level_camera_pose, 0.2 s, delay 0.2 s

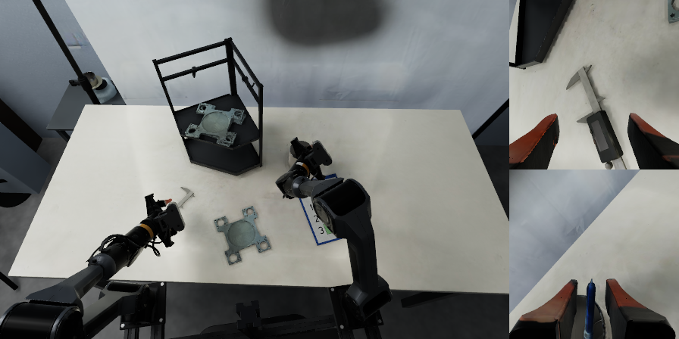R 193 820 574, 47 35 81, 59 55 -59, 30. L -276 850 362, 21 70 69, 32 62 -72, 64. Camera 920, -2 86 52, 100 2 0
R548705394547535581559555441030 L431712341521570569532562428064

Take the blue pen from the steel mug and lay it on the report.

R548705394547536581559555441028 L449716337561562549540529413065
